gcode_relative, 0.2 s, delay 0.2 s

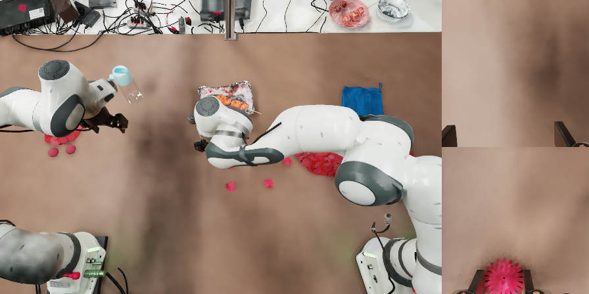R 398 68 13, 0 0 -100, 31 -95 0, 37. L 400 416 182, 0 0 -100, 1 -100 0, 87. Camera -2 4 1070, 36 3 -93, 2 -100 -2

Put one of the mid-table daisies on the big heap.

T1 G91 G1 X3.0 Y-46.7 Z14.6 A-0.1 B0.0 C-0.1 S0.0
T2 G91 G1 X0.0 Y0.0 Z0.0 A0.0 B0.0 C0.0 S87.9
